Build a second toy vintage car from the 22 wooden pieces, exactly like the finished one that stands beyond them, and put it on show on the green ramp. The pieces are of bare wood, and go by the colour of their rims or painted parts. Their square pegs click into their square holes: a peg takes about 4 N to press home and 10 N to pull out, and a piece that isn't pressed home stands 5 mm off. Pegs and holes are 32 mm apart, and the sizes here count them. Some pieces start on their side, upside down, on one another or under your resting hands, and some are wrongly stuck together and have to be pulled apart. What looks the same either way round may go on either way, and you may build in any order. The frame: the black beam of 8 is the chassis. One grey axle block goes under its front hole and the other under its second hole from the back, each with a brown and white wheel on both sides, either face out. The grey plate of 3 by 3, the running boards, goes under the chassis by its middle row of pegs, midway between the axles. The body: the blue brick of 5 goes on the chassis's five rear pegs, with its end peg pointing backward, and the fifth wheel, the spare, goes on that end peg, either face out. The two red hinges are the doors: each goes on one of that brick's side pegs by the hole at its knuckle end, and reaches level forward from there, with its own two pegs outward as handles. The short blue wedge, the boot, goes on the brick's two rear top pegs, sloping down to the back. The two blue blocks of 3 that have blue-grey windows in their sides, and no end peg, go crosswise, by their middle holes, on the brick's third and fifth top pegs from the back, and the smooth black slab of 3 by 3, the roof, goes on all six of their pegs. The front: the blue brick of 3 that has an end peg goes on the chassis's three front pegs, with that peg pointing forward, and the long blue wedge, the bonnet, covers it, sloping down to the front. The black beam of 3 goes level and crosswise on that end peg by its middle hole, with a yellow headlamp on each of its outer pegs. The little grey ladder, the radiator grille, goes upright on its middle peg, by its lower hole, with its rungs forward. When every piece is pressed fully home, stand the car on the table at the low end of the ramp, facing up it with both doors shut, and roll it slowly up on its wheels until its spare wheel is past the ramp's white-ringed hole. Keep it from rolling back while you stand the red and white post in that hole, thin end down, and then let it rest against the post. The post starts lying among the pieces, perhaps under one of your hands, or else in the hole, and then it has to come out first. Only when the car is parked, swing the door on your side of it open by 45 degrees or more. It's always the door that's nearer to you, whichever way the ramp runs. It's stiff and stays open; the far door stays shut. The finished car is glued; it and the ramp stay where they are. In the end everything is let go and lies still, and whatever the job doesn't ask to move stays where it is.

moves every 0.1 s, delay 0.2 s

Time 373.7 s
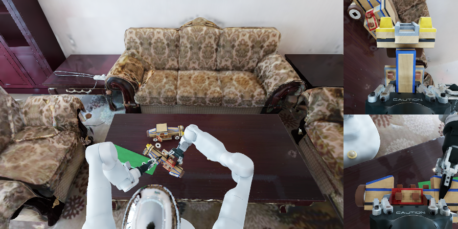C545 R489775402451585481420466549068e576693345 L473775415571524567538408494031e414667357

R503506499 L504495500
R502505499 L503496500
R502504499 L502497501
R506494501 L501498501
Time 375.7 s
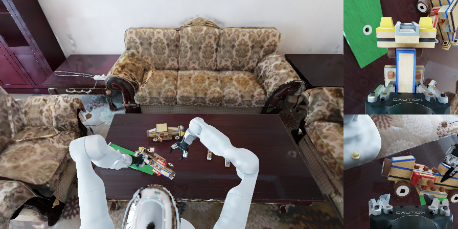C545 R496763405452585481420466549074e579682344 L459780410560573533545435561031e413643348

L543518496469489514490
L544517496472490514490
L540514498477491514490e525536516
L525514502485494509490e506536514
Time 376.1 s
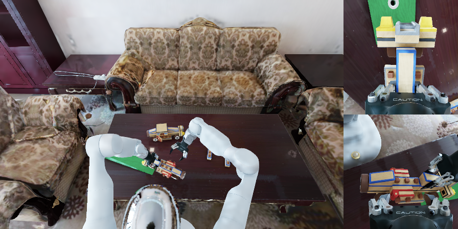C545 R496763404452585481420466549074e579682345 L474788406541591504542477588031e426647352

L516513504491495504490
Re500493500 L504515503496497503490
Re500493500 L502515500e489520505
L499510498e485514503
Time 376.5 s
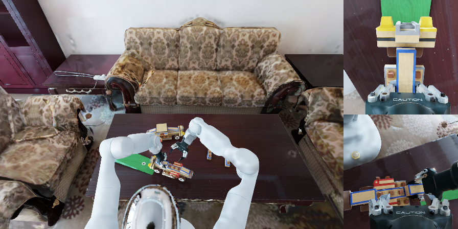C545 R496763404451585481420466549074e579682345 L484794406530595489535500594031e433659357

L499503498
hold
L500500497
L499501497
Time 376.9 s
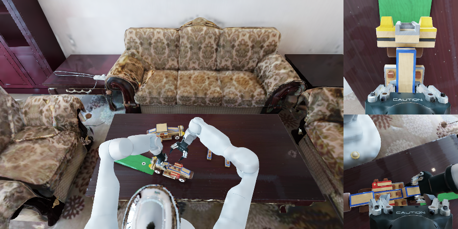C545 R496763405451585481420466549074e578680345 L484797406530595489535500594031e430663358

L499501497
hold
hold
hold
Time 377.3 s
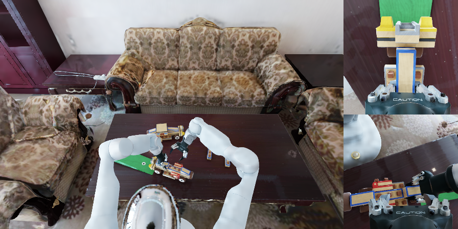C545 R496763404452585481420466549074e578680345 L484797406530595488535500594031e430663358

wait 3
L499503500
L499506500
L499507500e488513502
L500507500e485515502
L502503501
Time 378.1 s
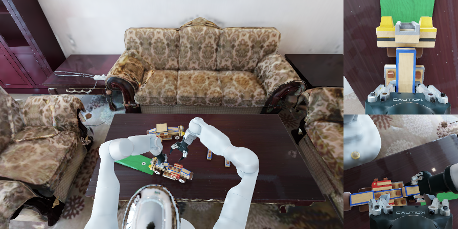C545 R496763404452585481420466549074e578680345 L484799405530595488535501594031e430664358

L501502500
L500502500
L499502500
L499502499
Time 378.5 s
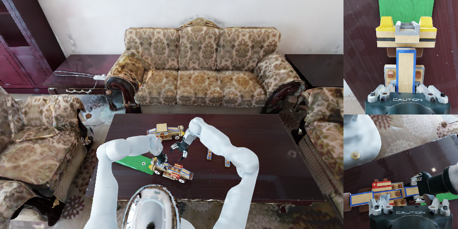C545 R496763404452585481420466549074e578680345 L484800406530595488535501594031e427667358

L500502499
hold
hold
L500502499500501500514
L500502499500501500513
L499502499500500500511
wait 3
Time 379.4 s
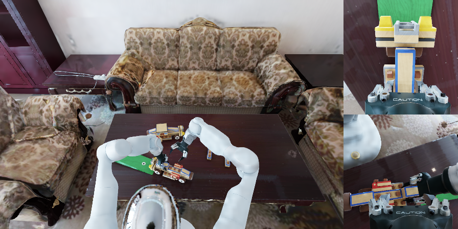C545 R496763404452585481420466549074e578680345 L484800406530595488536500593042e426667358

hold
R506503502499507498474 L495489501
R513506504498515495474 L492477503
R524511506496524492482 L490468507
R529514507494530490500 L490467505e478487494
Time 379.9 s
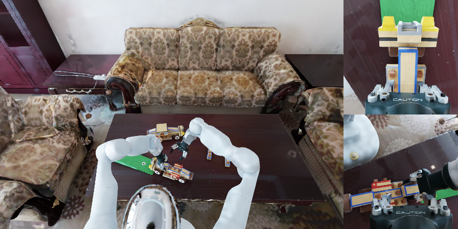C545 R497764405452586483423468556060e580680344 L483797406530595488536501593042e425666358

R531516507493533490500 L492471503e476491494
R531516508494534491500 L495474503
R532516508495535493500 L498485501
R532515507496535494500 L500495501
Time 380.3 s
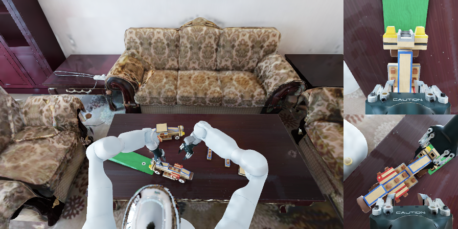C545 R509769410460591497454483587049e586678339 L479785408530595488536501593042e418660356

R531516506497535494500 Le493506500
R530517506497535495500 Le492508500
R528516505498533497500e515517487
R527514506499531499500e512507489
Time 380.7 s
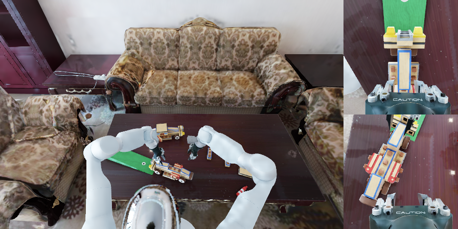C545 R523776414471595511505490599049e593678335 L478783408530595488536500593042e416659355

R523514504500528500500
R526512505501526499500
R532512507502529498500 Le492507500
R535515508502534499500e497480500 Le492508500
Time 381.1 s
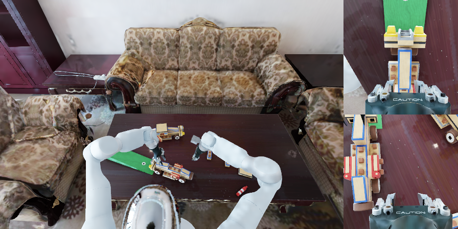C545 R531781417477595521544491589049e596678332 L479783408530595488536501593042e415660355

R535517506503535501500
R533516507505534503500
R530518505505535506500
R529518506506534507500e508514493
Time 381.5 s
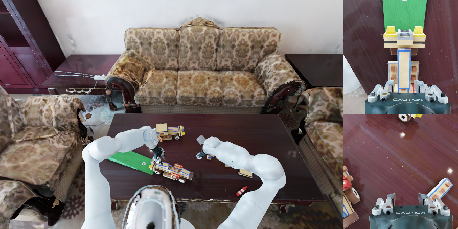C545 R547787422492593535585488551049e596672331 L479782408530595488536500593042e414661355

R529517506508533507500e506513494
R531516506508532506500 Le494507500
R522518504505525506500 Le493507500
R516516506504518504500
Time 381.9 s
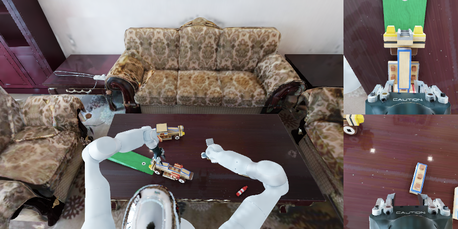C545 R560793426504588547600495501049e600679327 L478783408530595488536500593042e413661355

R511515509502509502500
R504517508
R502510506e497511502
R501504502e500507499
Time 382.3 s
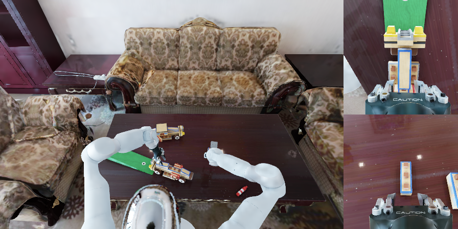C545 R566799429510586549598500479049e600685328 L478783408530595488536501593042e412663355

hold
hold
hold
hold
